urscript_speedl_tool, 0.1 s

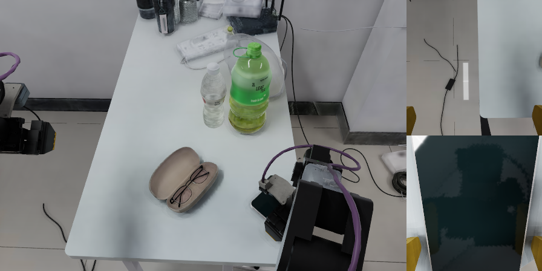R 189 793 364, -12 99 11, 73 1 69, 90. L -374 504 403, 1 88 47, 100 2 -6, 93. Camera 806, -2 78 63, 100 3 0

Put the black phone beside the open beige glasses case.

speedl(in_tool([-0.001, -0.004, 0.004, 0.02, -0.02, 0.00]), a=5) # right
rq_move(43) # right
speedl(in_tool([0.000, 0.000, 0.000, 0.00, 0.00, 0.00]), a=5) # left
rq_move(0) # left
